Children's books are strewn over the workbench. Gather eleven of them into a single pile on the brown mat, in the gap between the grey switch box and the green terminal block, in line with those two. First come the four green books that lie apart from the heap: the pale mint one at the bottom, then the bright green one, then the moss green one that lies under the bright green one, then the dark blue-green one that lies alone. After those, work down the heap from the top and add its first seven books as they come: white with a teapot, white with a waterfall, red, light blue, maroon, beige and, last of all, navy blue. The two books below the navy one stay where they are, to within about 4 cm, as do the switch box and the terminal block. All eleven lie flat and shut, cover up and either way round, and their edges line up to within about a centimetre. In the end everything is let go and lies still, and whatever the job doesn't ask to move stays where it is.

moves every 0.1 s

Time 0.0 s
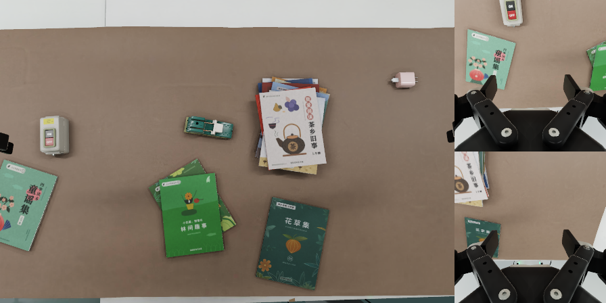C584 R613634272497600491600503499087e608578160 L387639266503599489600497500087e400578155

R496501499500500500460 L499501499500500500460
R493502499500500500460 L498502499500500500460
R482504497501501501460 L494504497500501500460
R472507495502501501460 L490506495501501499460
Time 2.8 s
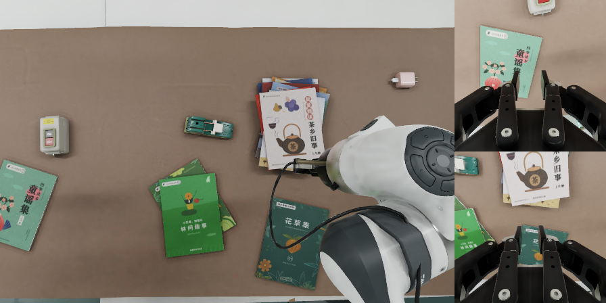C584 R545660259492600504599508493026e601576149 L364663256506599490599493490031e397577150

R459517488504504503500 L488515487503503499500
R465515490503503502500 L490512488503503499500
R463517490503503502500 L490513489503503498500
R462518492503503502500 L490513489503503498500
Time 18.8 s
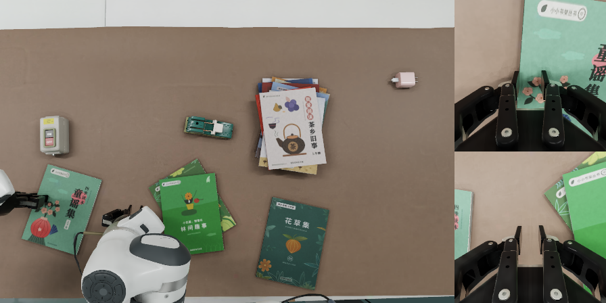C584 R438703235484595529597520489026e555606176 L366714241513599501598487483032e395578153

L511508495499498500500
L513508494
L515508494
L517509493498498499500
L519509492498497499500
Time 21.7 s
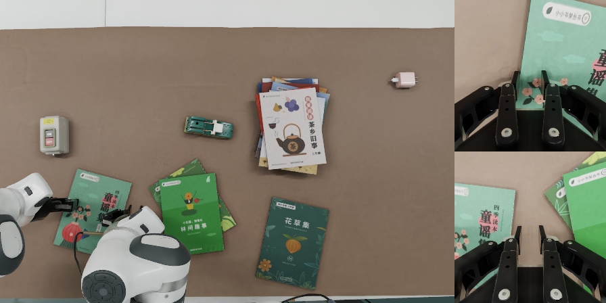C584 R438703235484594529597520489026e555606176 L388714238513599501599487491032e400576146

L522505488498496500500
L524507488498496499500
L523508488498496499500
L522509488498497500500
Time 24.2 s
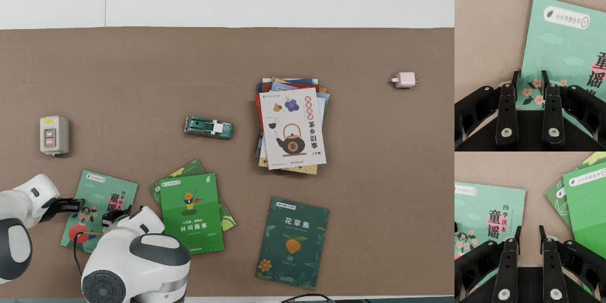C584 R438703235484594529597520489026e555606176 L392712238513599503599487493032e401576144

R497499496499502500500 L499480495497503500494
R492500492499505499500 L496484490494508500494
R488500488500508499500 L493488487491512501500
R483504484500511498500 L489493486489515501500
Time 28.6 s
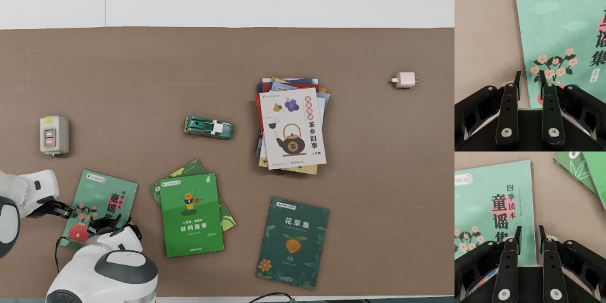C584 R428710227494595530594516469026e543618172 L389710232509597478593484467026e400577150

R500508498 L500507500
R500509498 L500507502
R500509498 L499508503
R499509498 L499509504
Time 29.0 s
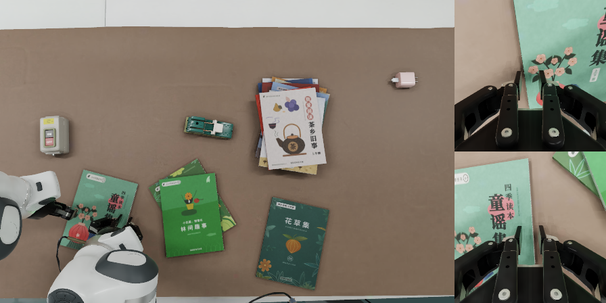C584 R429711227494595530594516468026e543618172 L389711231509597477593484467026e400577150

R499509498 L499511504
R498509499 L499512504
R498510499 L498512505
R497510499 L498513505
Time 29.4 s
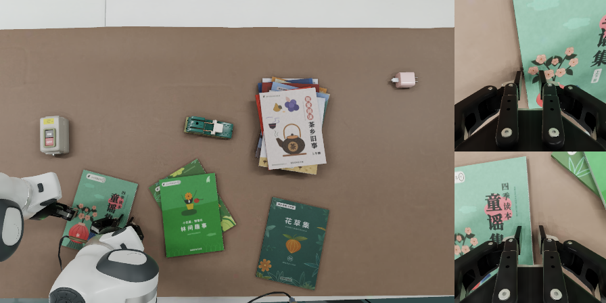C584 R429712227495595530594515468026e543619172 L389712231509597478593484467026e400577150

R497510499 L498513506
R497509499 L498514506
R496509499 L498515506
R496509499 L498516507
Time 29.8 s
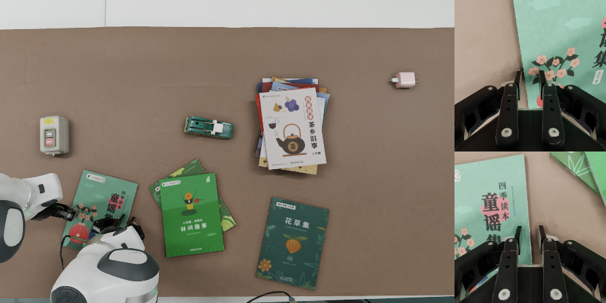C584 R429714227495595530594515468026e543619172 L389713230509597478593484467026e400577150

R494509500 L500514506
R492510500 L502511506
R490510501500499503500 L504508506
R488511501500499503500 L506507505
R486512502500499503500 L508507505500500499500
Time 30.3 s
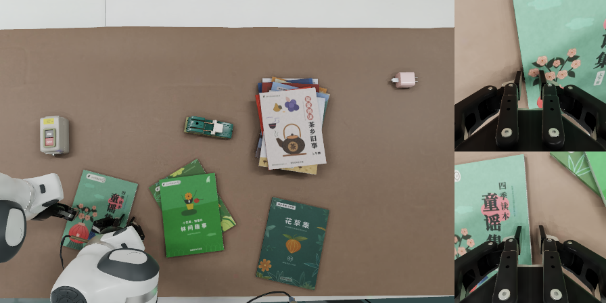C584 R429714227495595530594515468026e543619173 L389713230508597478593484467026e400577150

R484513502500499504500 L510507504
R483513503500499504500 L511507504
R483513502500499503500 L511507503
R484512502500499503500 L511508503
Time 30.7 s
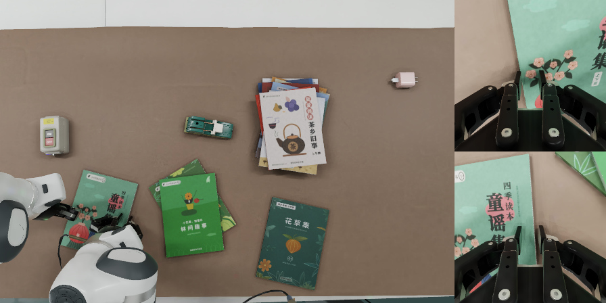C584 R428714227494595530593516468026e542620173 L390713230508597478593485466026e400577150

R485512501500499503500 L511508502
R486512501500499503500 L511509502499499498500
R488512501500499503500 L512509502
R487512501500498503500 L514509501
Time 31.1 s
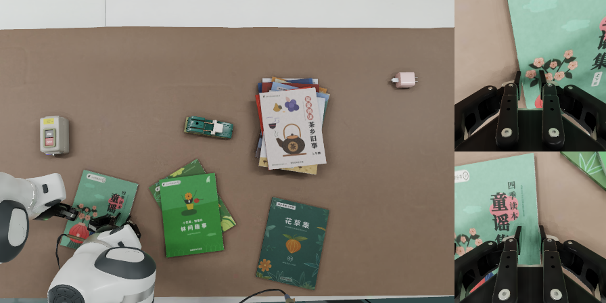C584 R426714228494595530593517468026e541622173 L390713230508597478593485466026e400577150

R484512501500498503500 L516509501
R484512501500498503500 L516509501
R484512501500498503500 L516509501
R484512501500498503500 L516509501
R484512501500498503500 L516509501
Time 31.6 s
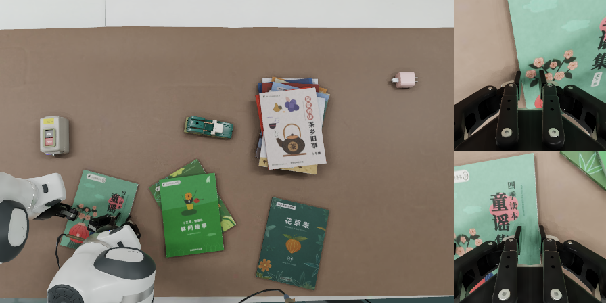C584 R426714228494595530593516468026e541622173 L390713230508597478593485467026e400577150

R484512501500498503500 L516509501
R484512501500498503500 L516509501
R484512501500498503500 L516509501
R484512501500498504500 L516509501
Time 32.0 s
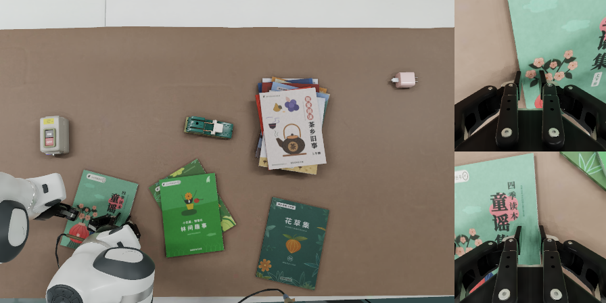C584 R426714228494595530593516467026e541622173 L390713230508597478593485467026e400577150

R484512501500498504500 L516509501
R482508501501497506500 L518507500498499496500
R480504501501497508500 L521505498497499495500
R478495500502496511500 L523498497496499492500
R475487500503495514500 L526492496494498489500
R473475500504494517500 L529482495493499486500
R473464499505494519500 L532475494492500483500
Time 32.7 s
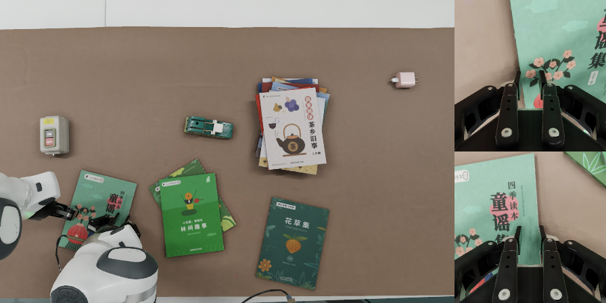C584 R426713228490594531593520469026e543620173 L390711230513596476593480470026e400577150

R474454499505494519500 L534468495492501482500
R475447498505494519500 L535464495492501481500
R476445497505495518500 L536464495493501482500
R476446497505495518500 L536465495494501482500
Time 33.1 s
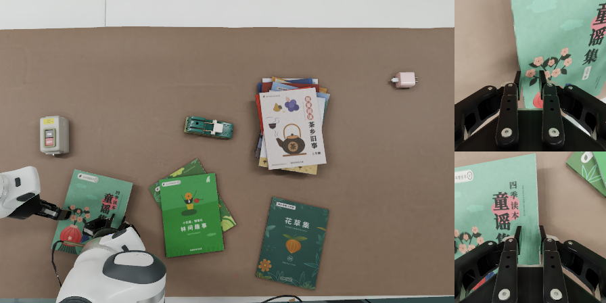C584 R426705228483593533592527472026e546613172 L389702230521594473592471473026e399577149

R476451497504496516500 L536469495495501484500
R476456497503496515500 L536473495495501486500
R475463498502496513500 L535479495496502488500
R474470498502496512500 L535484496497502489500
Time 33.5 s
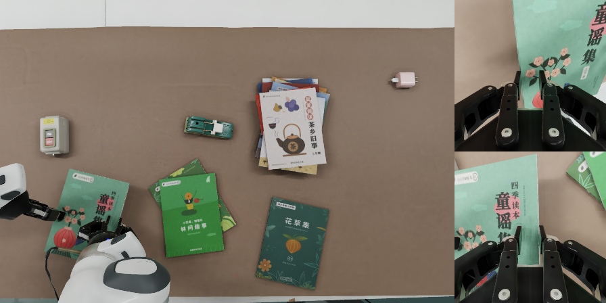C584 R426696228479591536591531474026e550607170 L390694230527592471590466475026e399576147

R474476498501496512500 L534490495497502490500
R473480497501496511500 L534494495497502490500
R473482497501496511500 L534495495497502490500
R473483497501496511500 L534496495497502490500
R473483497501496511500 L534496495497502490500
R473483497501496511500 L534496495497502490500
R473483497501496511500 L534496495497502490500
R473483497501496511500 L534496495497502490500
R474483500501496511500 L535496498497501490500
R475483504501495511500 L536496500497501490500
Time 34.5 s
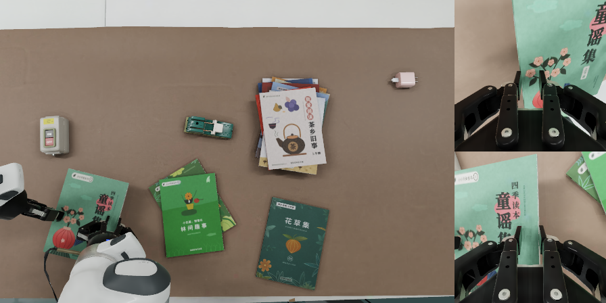C584 R426695228479591536591532474026e551607170 L390693231527592471590465474026e399576147

R478483513501494511500 L539496509497500490500
R481483521502492511500 L542497516497499490500
R484483532502490510500 L546498527497497491500
R487484539502489510500 L550501536496496491500
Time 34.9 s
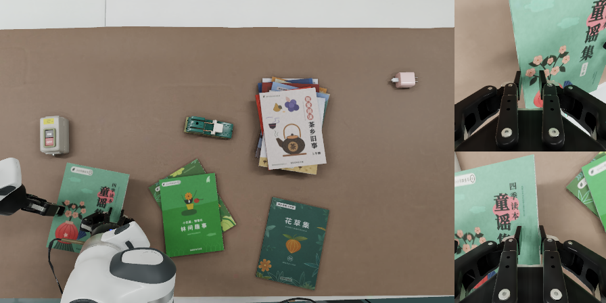C584 R429694235478590537592532477026e552607173 L392691235529592474590464476026e399577148

R483485529502490510500 L547504529495497492500
R483486530501490510500 L547506533495496492500
R481488529501489510500 L547507537495495493500
R479488527501489510500 L545506537495495493500
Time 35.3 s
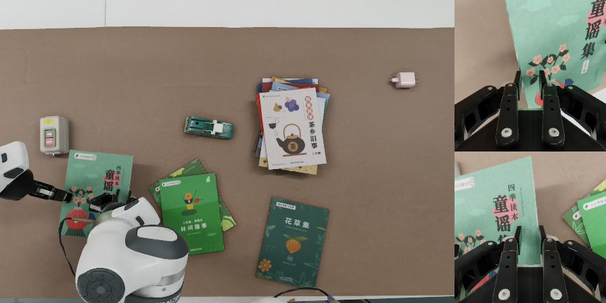C584 R433693247476590538593532482026e554607177 L396691243531592475591463480026e399578154

R480489532500489510500 L546506542496495493500
R480490535500488510500 L547506545496494493500
R479490535500488510500 L546506546496494493500
R478491538501488510500 L546506549497494493500
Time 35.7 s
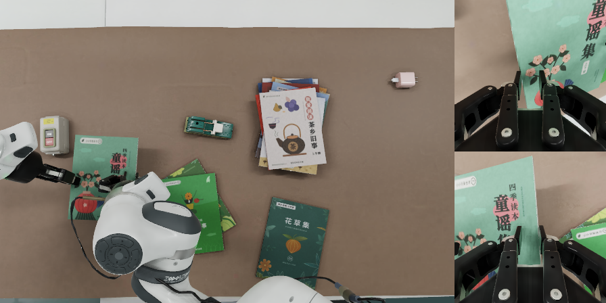C584 R438693259474589537594532489026e557608182 L401691254533591477592463486026e398580161

R478492539501488510500 L547506551497494493500
R477492536501489510500 L546506549497494493500
R477493537501489510500 L547508550497494493500
R477495537501489510500 L547509551497493493500
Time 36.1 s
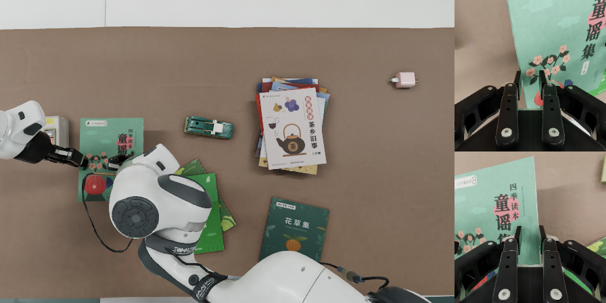C584 R442693272473589537595531495026e558612187 L405691265534592479593463492026e398583169

R475495530500489510500 L545509545498494493500
R475500530500489510500 L545515546498494493500
R474504528500489510500 L545519545498495492500
R472504520500491510500 L543518539498496492500
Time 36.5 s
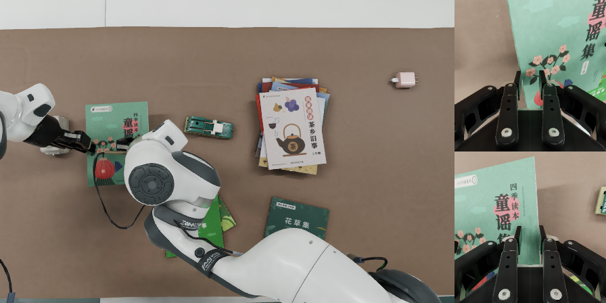C584 R445695283470589535595531502026e559618192 L409693275535591480593463497026e399587177

R471507515500492510500 L541523536499496492500
R469508510500493510500 L540524532499496493500
R468507507500493510500 L539524529500497493500
R467502502500493511500 L537519525500497493500
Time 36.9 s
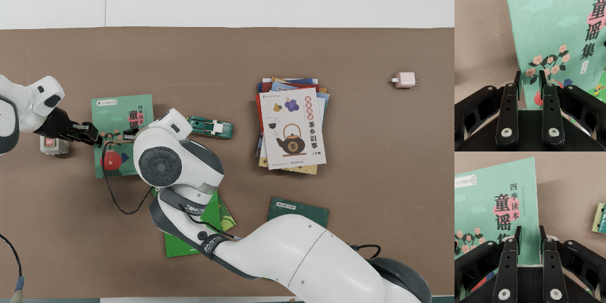C584 R447700289470589535595530504026e559623196 L411697279536591480593463500026e399590182

R466501498500494511500 L536518522500498493500
R465500495500494511500 L535518519500498493500
R465500493500494511500 L535518518500498493500
R465500493500494511500 L535518517500498492500
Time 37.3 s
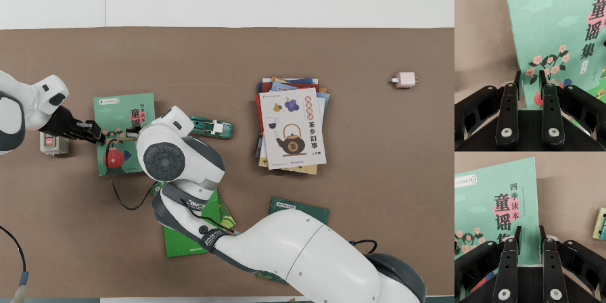C584 R447703291469589535595531505026e559625197 L411701281536591480593464500026e399592184

R465498493500494511500 L535516517500498492500
R465498492500495510500 L535517517500498492500
R465498491500495510500 L535517516500499493500
R465498491500495510500 L535516516501499493500
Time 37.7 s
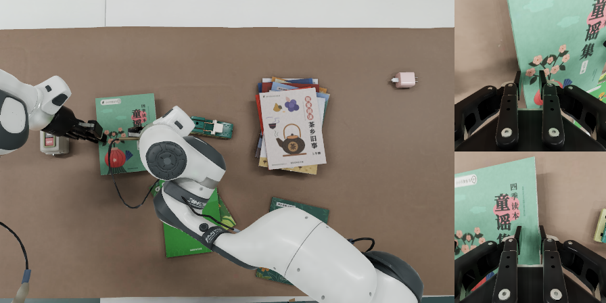C584 R447706292469589534595531505026e559627198 L411703282536591480593463501026e399593186

R465496491500495510500 L535514515501499493500
R465493491500495511500 L535512515501499493500
R464491491500495511500 L535510514501499492500
R464490491501495511500 L535509514500499492500
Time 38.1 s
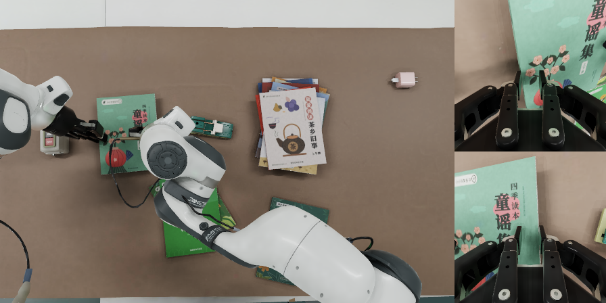C584 R447707292469589534595531505026e558628198 L411704282536591481593464501026e399593186

R465490490500495510500 L535509513500499492500
R465490490500495510500 L535509513500499492500
R465490490500495510500 L535509513500499492500
R465490490500495510500 L535509513500499492500
R465490490500495510500 L535509513500499492500
R465490490500495510500 L535509513500499492500
R465491491500495510500 L535511515500499492500
R465492491500495510500 L535513516500499492500
R465495493500495510500 L535518519500499492500
R465497494500495510500 L535522522500499492500
R465499494501495510500 L535524523501499492500
R466499494501495511500 L535525522501499492500
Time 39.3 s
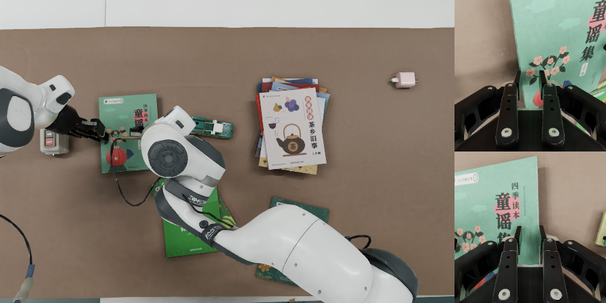C584 R447709292469589534595531505026e558629198 L411707284536591480593464502026e399595188

R465497493501495511500 L535522520501499492500
R465497493501495510500 L536519518501500492500
R466497492501495510500 L536518516501500492500
R465495492501495510500 L536516515501500492500
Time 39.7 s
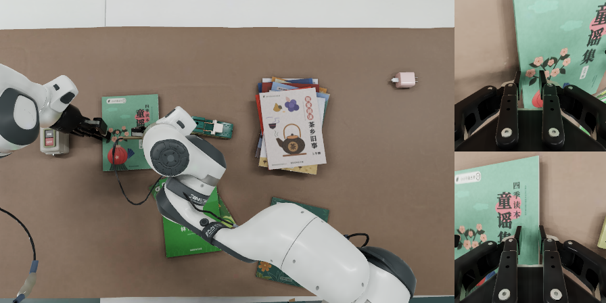C584 R447712293469589534595531505026e558631199 L411710285536591481593464502026e399597190

R465496492501495510500 L536516514501500492500
R465496492501495510500 L535516514501500492500
R465496492501495510500 L535515513501500492500
R465495492501495510500 L535515513501500492500
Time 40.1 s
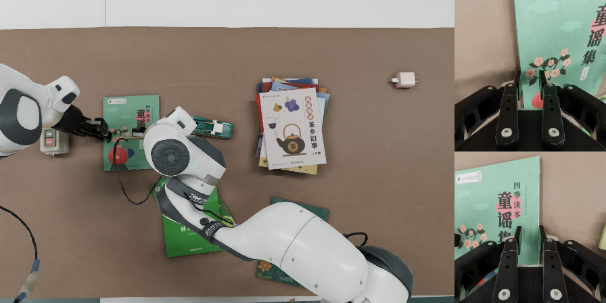C584 R447713293469589533595531505026e558631199 L411712285536591481593464502026e399597191

R465494492501495510500 L536513513501500492500
R465494491501495510500 L536512513501500492500
R465494491501495510500 L536512512501500492500
R465494491501496510500 L536512512500500492500
R465494491501496510500 L536512512500500492500
R465494491501496510500 L536512512500500492500
R465494491501496510500 L536512512500500492500
R465494491501496510500 L536512512500500492500
R476497495501497506500 L524514512501501497500
R487500499501499501500 L512515512502502502500
R497501502500500496500 L500515511502502507500
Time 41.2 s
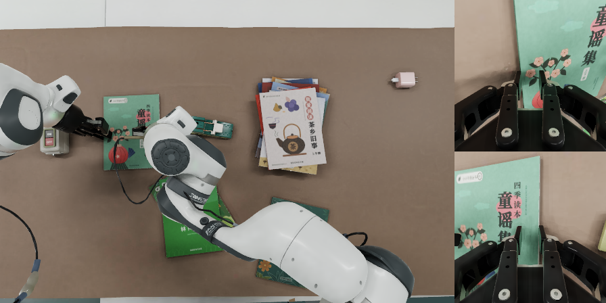C584 R448713293470589534595530505026e558632199 L412712286534592481594465501026e399597191

R508503505500502492500 L488515510502503512500
R507492504500502493500 L488505507501502510500
R504482504500501496500 L489494505501501507500
R505469496500501497500 L497480497500500503500
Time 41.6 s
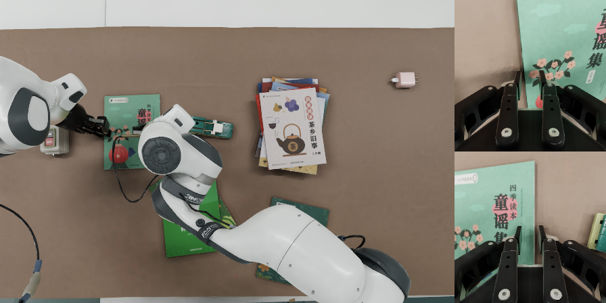C584 R450712294476591534597524504026e556632198 L410712287526595482596473499026e401597191

R508460488499501497500 L503468490500499500500
R517457475498501495500 L512464475
R525457464497501494500 L519465464498498498500
R532470456497501494500 L525478455498498498500
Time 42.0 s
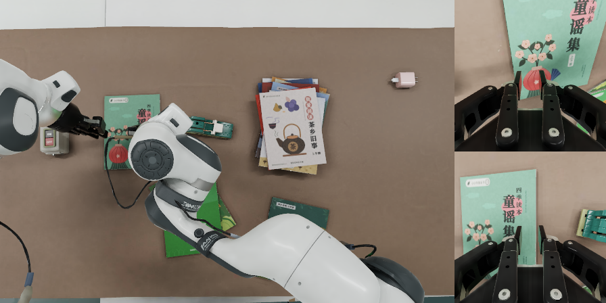C584 R452699290479592534598521503026e558623195 L414699283527595483596473500026e402591183

R537482452496501495500 L529489452498498497500
R539493454496501496500 L528499454498498497500
R541499456497501497500 L529504457499498497500
R541500457497500499500 L530507460500497497500
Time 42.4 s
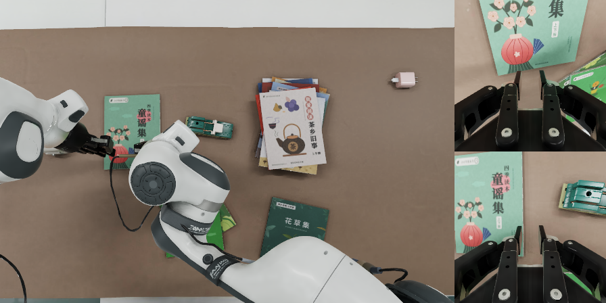C584 R459696278484593532599515503026e563609189 L422695270528594481596472500026e403584172

R541500456 L531507460501497497500
R533499466 L524506470501497498500
R533498464498500502500 L524504470502497498500
R533497462497500503500 L525503469502497498500
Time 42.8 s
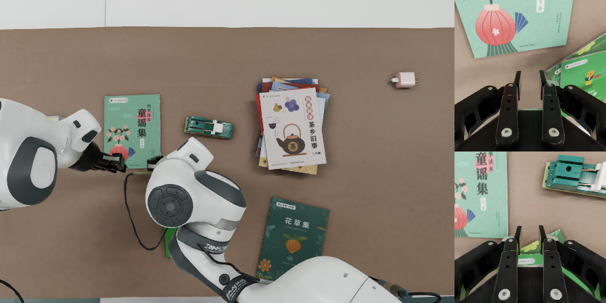C584 R467696269486594531599514504026e569600184 L429695259529594481596471501026e404581164

R534497459497500503500 L529503465502497498500
R529497465498500503500 L524503472501497499500
R530496463498500503500 L525503470501497499500
R531495461497500503500 L526502469501497499500
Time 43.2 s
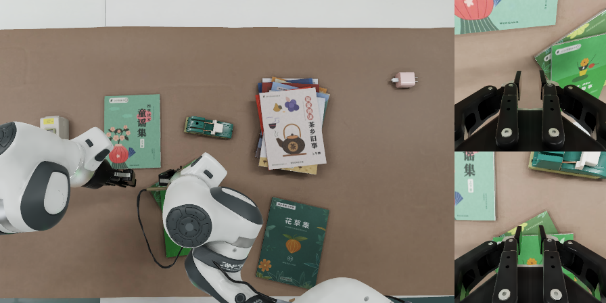C584 R474697260485594530599514504026e574593178 L436695250529594481596471502026e405578156

R533496458497500503500 L529502466502497500500
R528495466498500503500 L523502474502497500500
R529497465498500503500 L524503472502497500500
R529499464498500503500 L525505470502497501500
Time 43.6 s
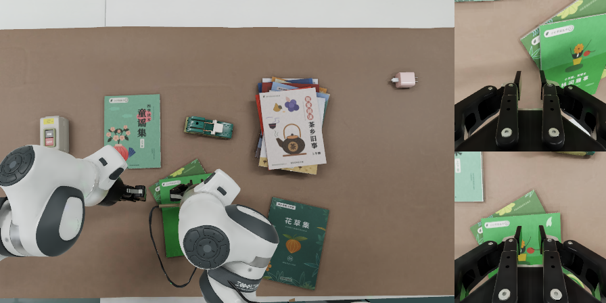C584 R481697251485595528599514504026e579587172 L443695240527594482596473503026e406577148

R529501463498500503500 L526507470502498501500
R531506462498499503500 L528512468502498502500
R530508464498499503500 L527514469502498503500
R527508470499500503500 L522514475501498502500
